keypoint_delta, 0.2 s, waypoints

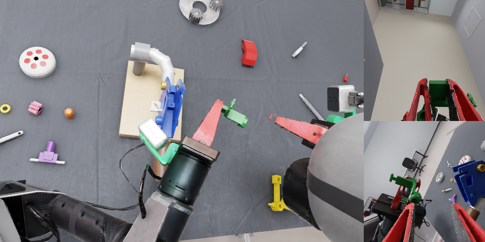R 256 375 145, -93 12 34, 27 86 44, 33. L 144 366 154, 41 -14 90, -17 -98 -8, 17. Camera 700, 22 92 33, 97 -24 0

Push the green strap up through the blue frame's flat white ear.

R483484502496499490492517472 L500500500502516501497484498
